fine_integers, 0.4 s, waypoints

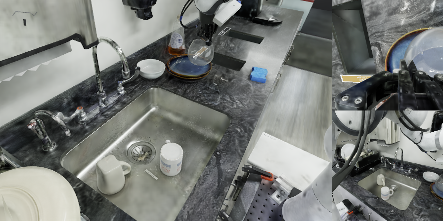R 585 -414 172, -2 -32 -95, 13 94 -32, 6. Camera 194 451 545, 43 -62 -65, -80 -60 5
58475,-41445,17248,-2086,-30916,5173,617

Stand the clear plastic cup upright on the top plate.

64083,-43918,12790,-1302,-30772,5183,5
